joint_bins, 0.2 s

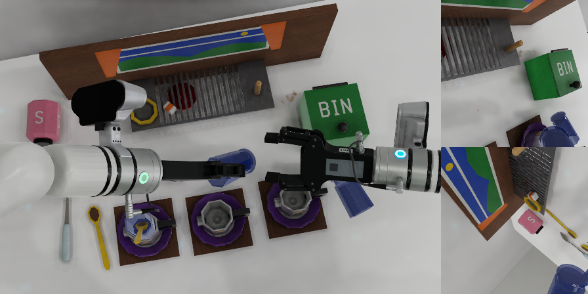R joints 45 89 -14 43 -127 -72 -201, 371 -61 173, 30 93 -22, -71 7 -70, 57. L joints -56 -76 -32 -76 -124 40 174, 364 15 170, 6 -69 -72, -24 -71 66, 43. Camera 174 51 929, 29 -5 -96, -16 -99 0

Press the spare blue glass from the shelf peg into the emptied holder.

136 97 124 166 117 151 81 236 86 140 166 109 139 116 30 0
